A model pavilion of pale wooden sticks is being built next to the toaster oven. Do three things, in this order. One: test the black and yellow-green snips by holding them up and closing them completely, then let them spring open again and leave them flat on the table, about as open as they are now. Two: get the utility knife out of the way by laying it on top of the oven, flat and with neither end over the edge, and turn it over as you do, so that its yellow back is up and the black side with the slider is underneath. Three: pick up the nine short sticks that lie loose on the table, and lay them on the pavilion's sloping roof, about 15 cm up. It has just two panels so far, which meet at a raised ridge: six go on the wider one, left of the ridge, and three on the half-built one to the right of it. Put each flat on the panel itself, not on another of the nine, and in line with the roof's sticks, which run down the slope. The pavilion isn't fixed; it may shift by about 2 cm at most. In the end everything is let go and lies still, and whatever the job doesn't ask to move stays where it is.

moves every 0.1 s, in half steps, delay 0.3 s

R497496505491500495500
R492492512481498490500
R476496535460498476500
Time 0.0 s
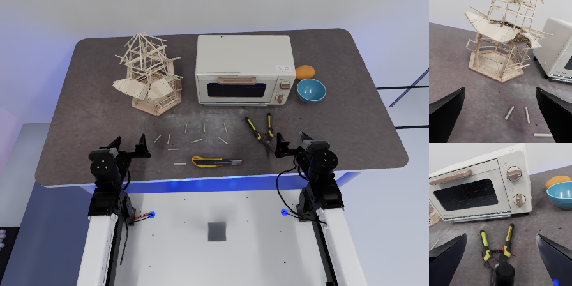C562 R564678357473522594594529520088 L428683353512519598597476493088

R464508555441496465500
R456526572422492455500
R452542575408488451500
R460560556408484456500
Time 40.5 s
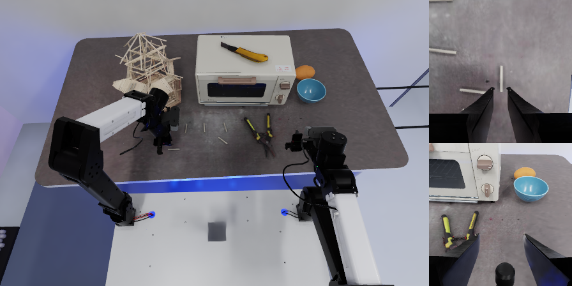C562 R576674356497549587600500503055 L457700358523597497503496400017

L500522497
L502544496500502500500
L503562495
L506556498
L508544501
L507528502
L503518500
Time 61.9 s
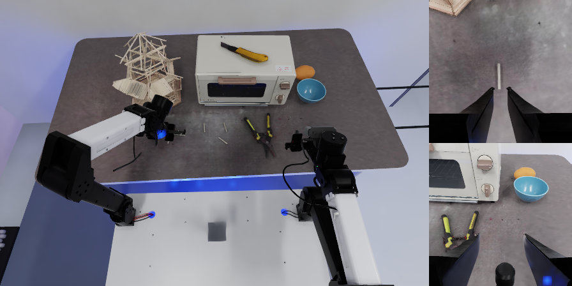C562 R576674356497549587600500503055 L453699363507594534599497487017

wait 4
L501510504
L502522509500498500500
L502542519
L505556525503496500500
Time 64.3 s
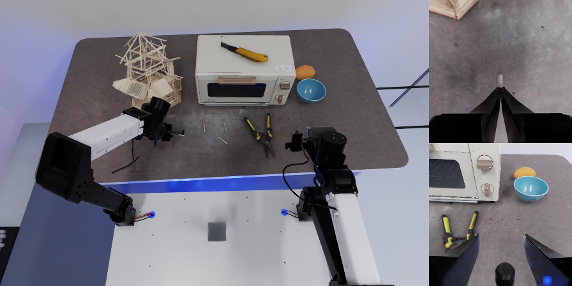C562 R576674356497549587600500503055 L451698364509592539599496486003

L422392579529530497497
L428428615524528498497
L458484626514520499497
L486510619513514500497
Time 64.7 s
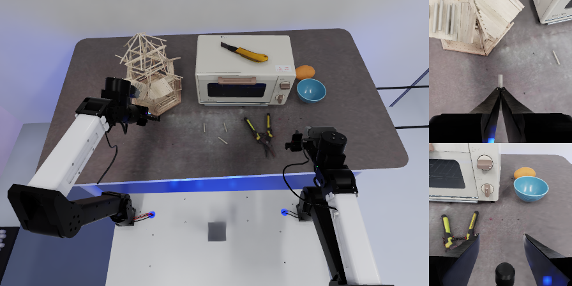C562 R576674356497549587600500503055 L438669369520582554596495471003

L510516585510510500497
L513508557507506499497
L511494530507504499497
L507490515506502498497
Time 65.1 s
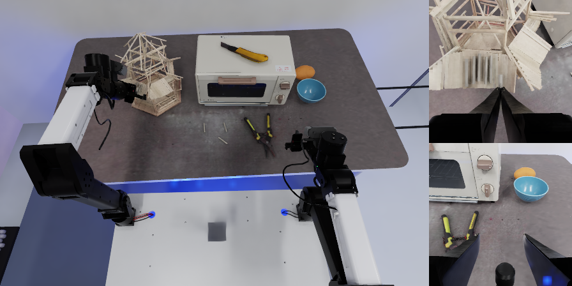C562 R576674356497549587600500503055 L430669390525579557593497463003

L503488507
L505490506
L505490506
L504490505
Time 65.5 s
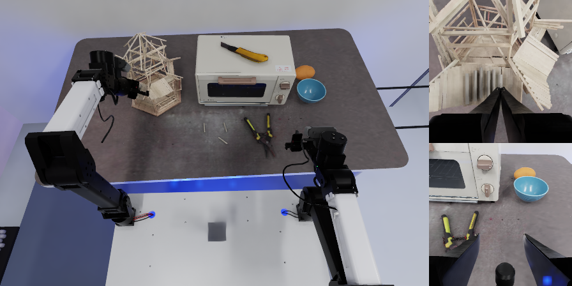C562 R576674356497549587600500503055 L431670394526578557592497462003

L504490505
L503492503
L501496502
hold
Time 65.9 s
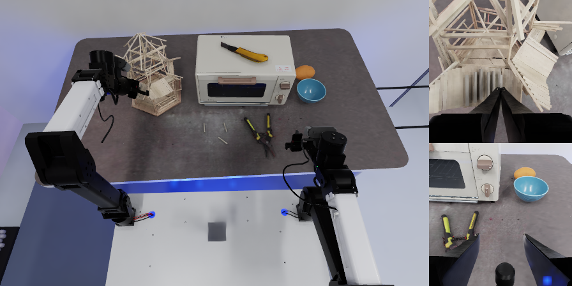C562 R576674356497549587600500503055 L431670395527577558592497462003

hold
L501504502
L503510503501502502497
L502520506
L503532507
L502530506
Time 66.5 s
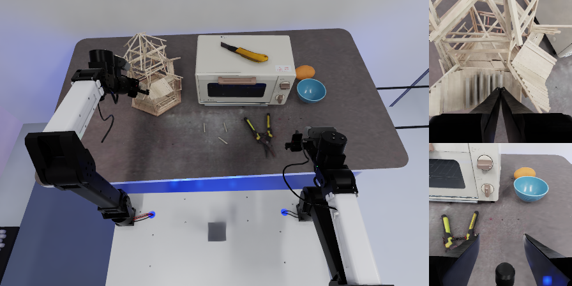C562 R576674356497549587600500503055 L431669396527576559592497461003

L501524504
L497514503
L496512501
L496510501496500501514
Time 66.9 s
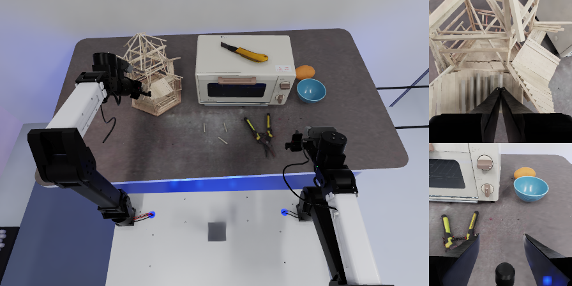C562 R576674356497549587600500503055 L432672397528576559592498460003

L497510500496500501505
L495496491
L492480484
L504454458498498501500
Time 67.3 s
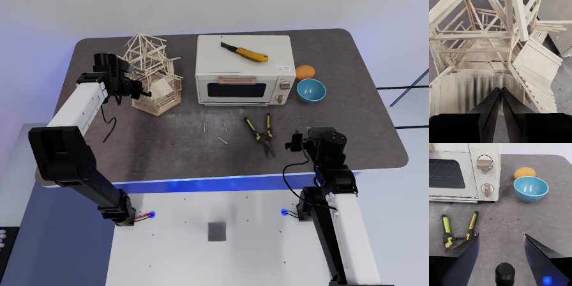C562 R576674356497549587600500503055 L432673397528576559592498460008

L516436438496496501500
L566450426488488502512
L606478422481482502512
L634518430474474503507
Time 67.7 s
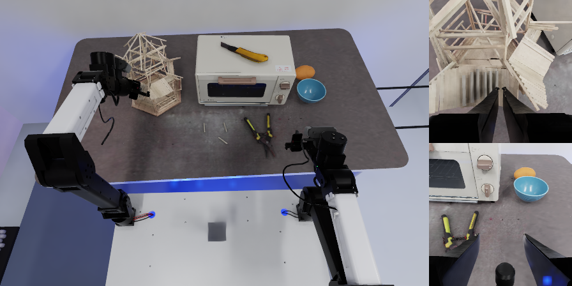C562 R576674356497549587600500503055 L432668393527576559592498460006

L632538444473466504500
L628566461474460506500
L623582470475458505500
L607602486478458508500
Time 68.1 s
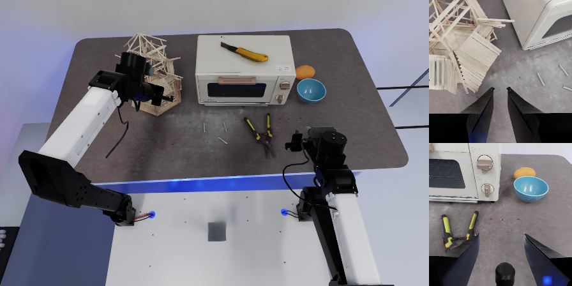C562 R576674356497549587600500503055 L456663379523582552594495467017

L596614497481460508500
L560616508484464508500
L534608516488468507500
L511576517495476507500
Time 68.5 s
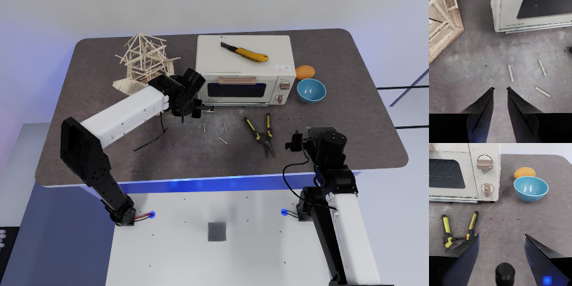C562 R576674356497549587600500503055 L481680373511591541599494487017

L499550514498484507500
L492520509501492504500
L491510505501496504500
L490504503501496504500
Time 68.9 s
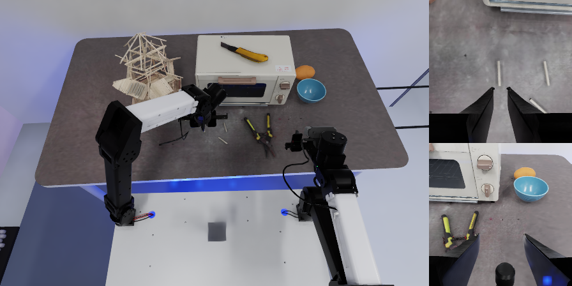C562 R576674356497549587600500503055 L489698374502594534600497503017

L488506502499498506500
L488506502501498507500
L490506500501498507500
L490504500
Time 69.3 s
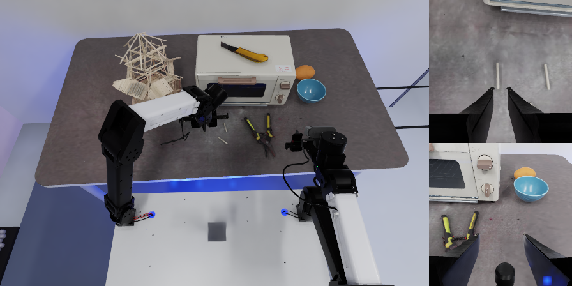C562 R576674356497549587600500503055 L490699375502594534600496505017

L493502501
hold
hold
hold
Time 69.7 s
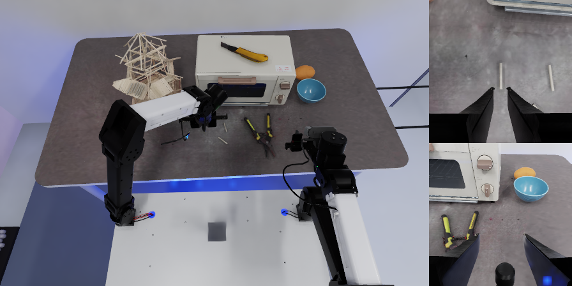C562 R576674356497549587600500503055 L489699375499594534600498506017

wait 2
L503510503
L503520507
L504540515500502497500
L505556519
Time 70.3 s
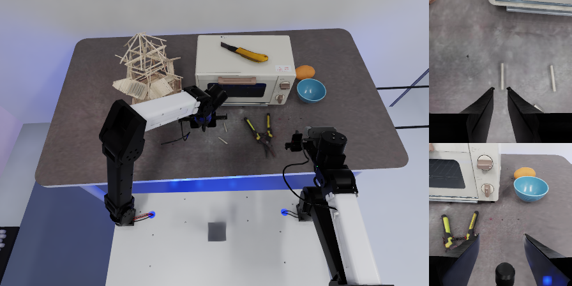C562 R576674356497549587600500503055 L488700375499594534600499506017

L504556517
L504544512
L505524506
L503514500
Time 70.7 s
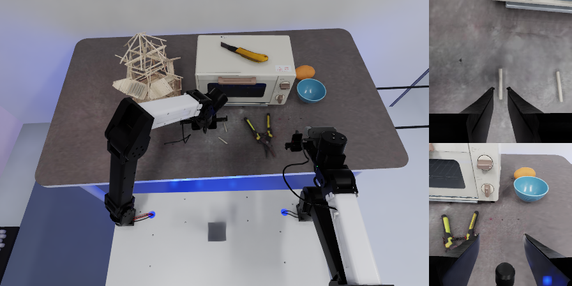C562 R576674356497549587600500503055 L489707378498594534600499507017

L503508497499504498482
L502508496497502500482
L502504496497502500494
L502504496
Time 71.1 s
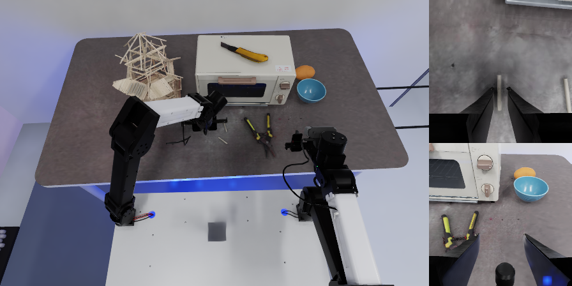C562 R576674356497549587600500503055 L489711379499594535600499506012

L502492496
L502480496
L491442502501494502497
L484410505506486501497
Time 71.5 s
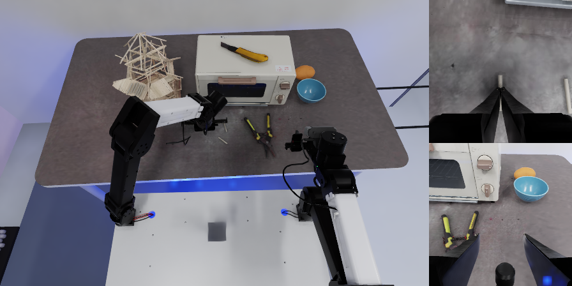C562 R576674356497549587600500503055 L489711379499594535600499506003

L455382518511474504497
L428378525512466508497
L402382531514458511497
L393388533516456510497
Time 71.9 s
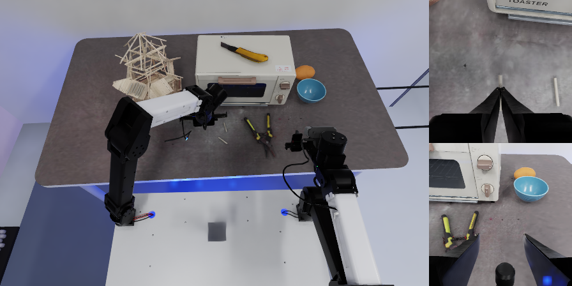C562 R576674356497549587600500503055 L487700380497593536599499511003

L385398536519456508497
L382404539522458508497
L392424539519462508497
L407442537518468506497
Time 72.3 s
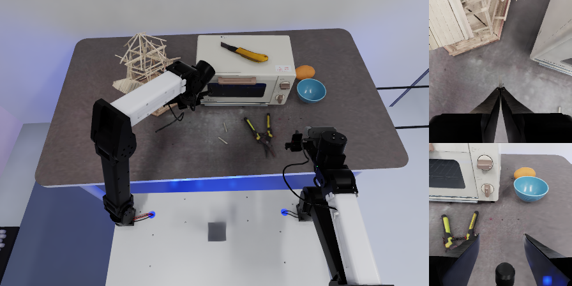C562 R576674356497549587600500503055 L471679387482589542594502535003

L437472528512478506497
L462492523510488502497
L486500514506494501497
L495500507
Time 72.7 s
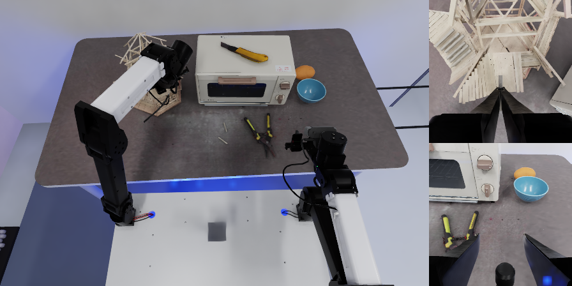C562 R576674356497549587600500503055 L453667394468583546583500556003

hold
hold
hold
L497502503
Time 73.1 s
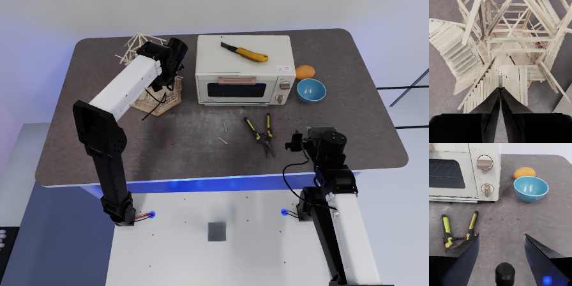C562 R576674356497549587600500503055 L450667396467582547581499559003

L495506504
L492518506
L491528508502498499497
L492532509
L496530511502500496497
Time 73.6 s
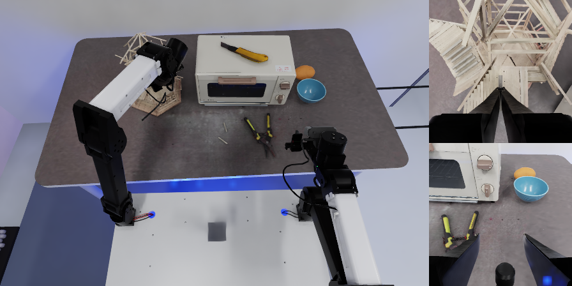C562 R576674356497549587600500503055 L450668397466581547581499559003

L499522508
L501516504
L504508502
L503504500
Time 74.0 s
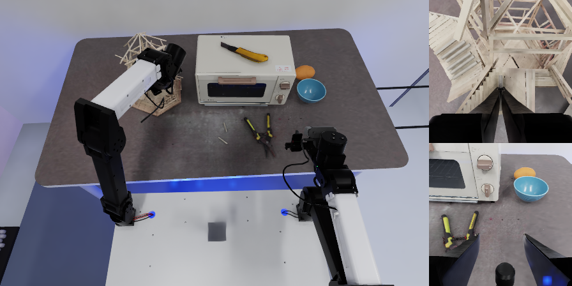C562 R576674356497549587600500503055 L448673398466581547579498561003

L503502500502502499514
L503502500499502498505
L508490494
L511478488
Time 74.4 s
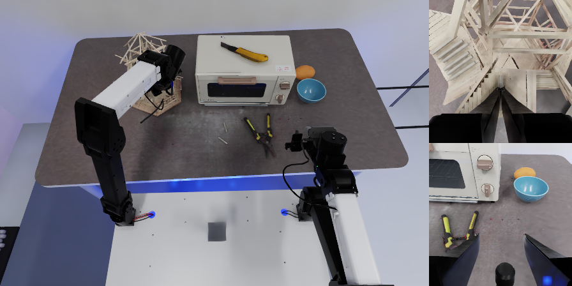C562 R576674356497549587600500503055 L448675399466581547579498561004

L538468474499504498500
L567460461
L602484451496512498512
L618510448494514499512
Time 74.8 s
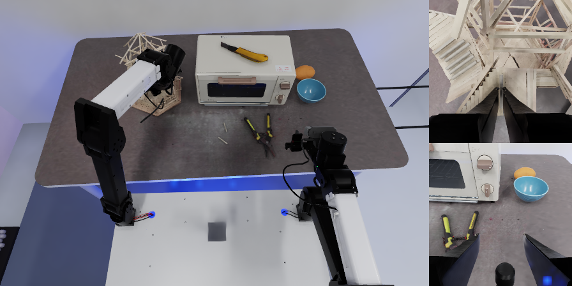C562 R576674356497549587600500503055 L448673398466582547580498560006

L631538448492520499507
L633546451490522498500
L632552457492524496500
L633558454491526495500
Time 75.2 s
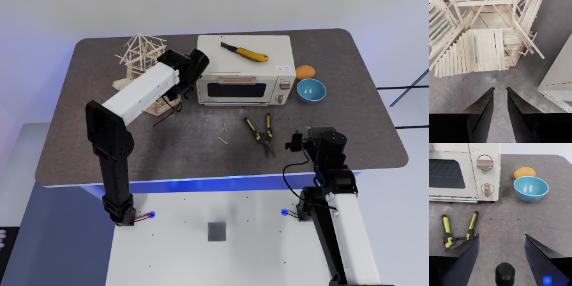C562 R576674356497549587600500503055 L468671389472583548585499552017

L630566457491526495500
L628570461492526493500
L600576471493524495500
L578578475493522495500
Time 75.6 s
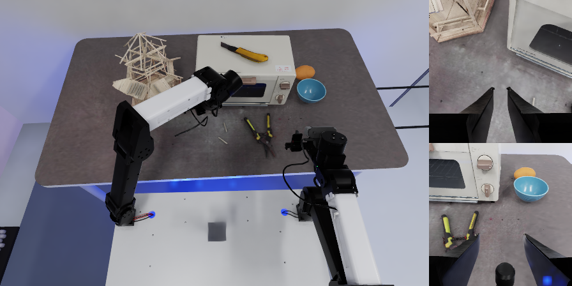C562 R576674356497549587600500503055 L493682380480586547593501537017

L544562488495516497500
L517548496497510500500
L504524499
L504512499
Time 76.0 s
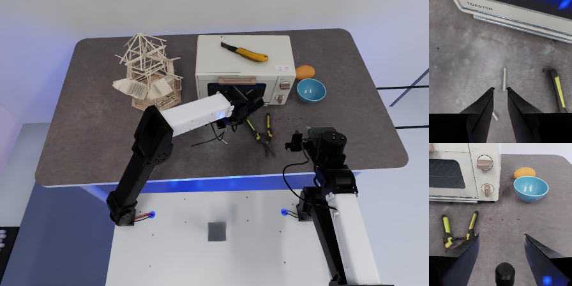C562 R576674356497549587600500503055 L510695374490588546597499523017

L502506499
L500506497
L500504497
L500506497
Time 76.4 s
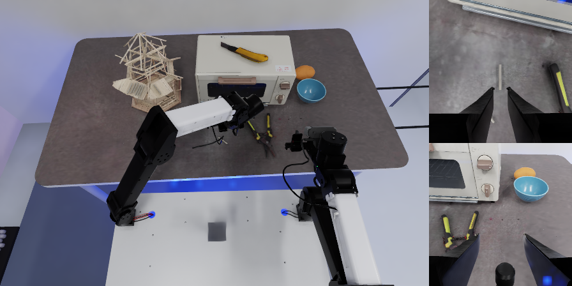C562 R576674356497549587600500503055 L511699374491589546598499521017

L500504500
L500504500
hold
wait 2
L498510504
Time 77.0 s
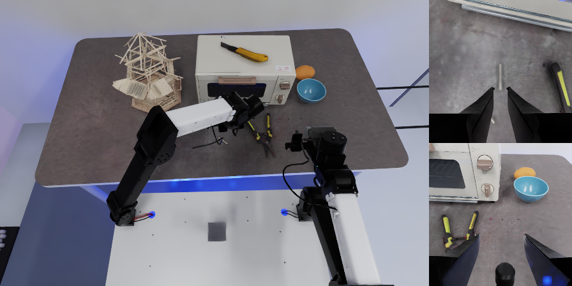C562 R576674356497549587600500503055 L511699374491589545598500520017

L498520510
L497542518
L494556528
L495554525
L498540520
L503520510
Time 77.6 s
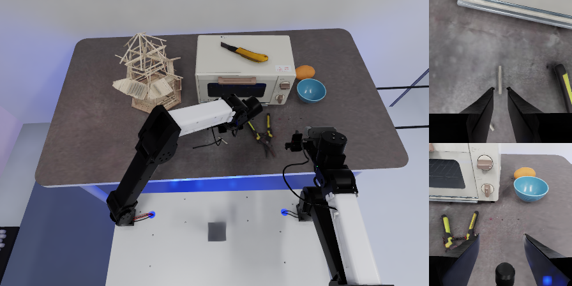C562 R576674356497549587600500503055 L511705376491589545598500520017

L502510506
L501504502500500497482
L500504500499500498482
L499504496497500500493
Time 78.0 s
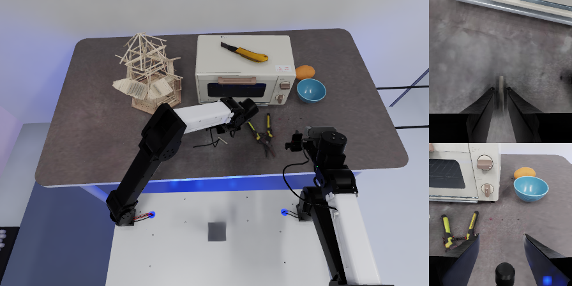C562 R576674356497549587600500503055 L510712380491589545598500521017

L501502494
L499488496
L499474496
L480434501501494502497
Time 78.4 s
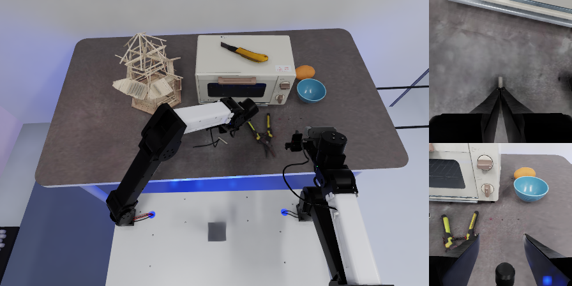C562 R576674356497549587600500503055 L510712380491588546598499521003

L462394513507488502497
L419372530514478504497
L381372540516472507497
L352386546519466510497
L342398546519466510497
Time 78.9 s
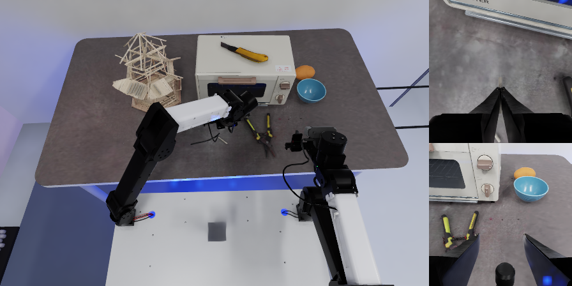C562 R576674356497549587600500503055 L506700380489589545597500523003

L340410547522466511497
L339416549523468510497
L357434546520472509497
L376448544519476508497
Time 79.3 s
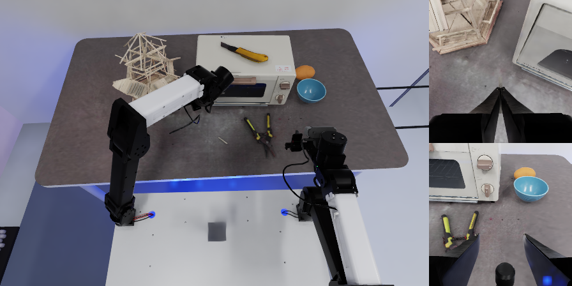C562 R576674356497549587600500503055 L480680389476583550590500543003

L418474536513484507497
L453490528511492504497
L483494517507498502497
L492492509505498503497
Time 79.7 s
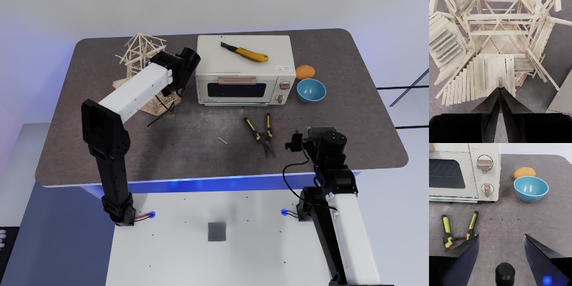C562 R576674356497549587600500503055 L455670397463577553581498559003

L495490504
L495490504
L497490503
L497490503
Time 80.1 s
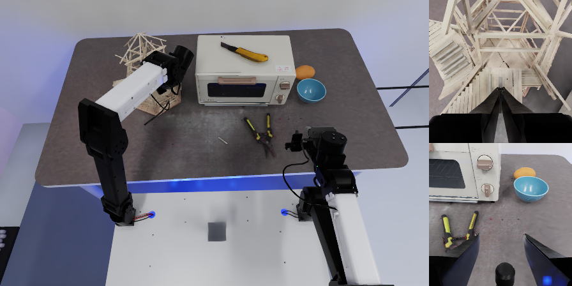C562 R576674356497549587600500503055 L451671399462575554580498560003

L497492503
L497492503
L500494503
L501496502
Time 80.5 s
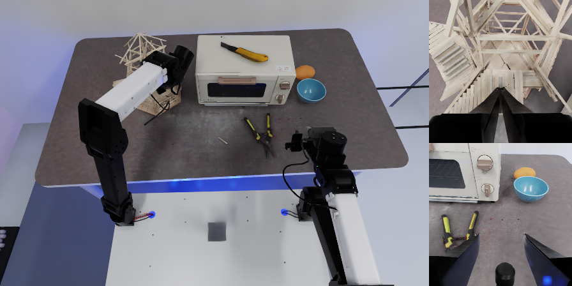C562 R576674356497549587600500503055 L451670400461574554580498560003

hold
hold
hold
L500504500
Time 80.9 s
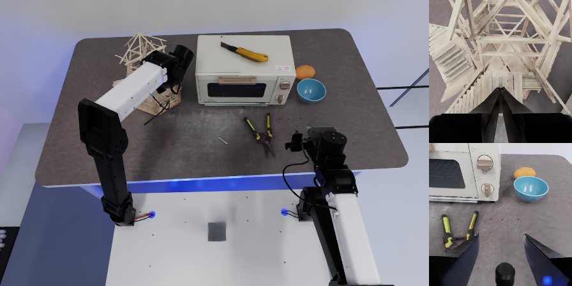C562 R576674356497549587600500503055 L451670400460574555580498560003

L500510500502502499497
L500520503
L498528504
L498526504
L500522503
L500516500
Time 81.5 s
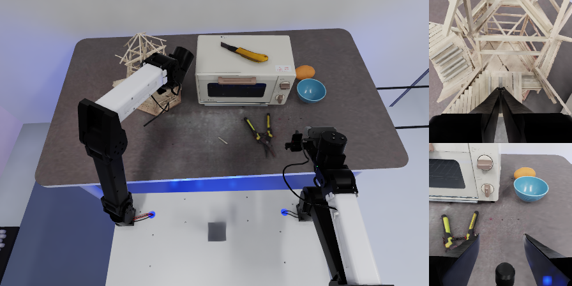C562 R576674356497549587600500503055 L451671400461573556580496560003

L502514499
L500512497494502499514
L500510497494502499505
L505500493
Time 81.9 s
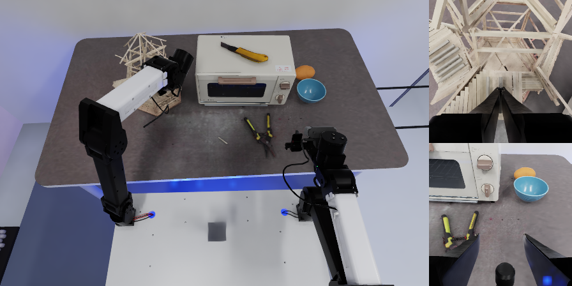C562 R576674356497549587600500503055 L451673401461573557580496560003

L510488487
L538474467
L562468447495500497500
L596488428491496492512
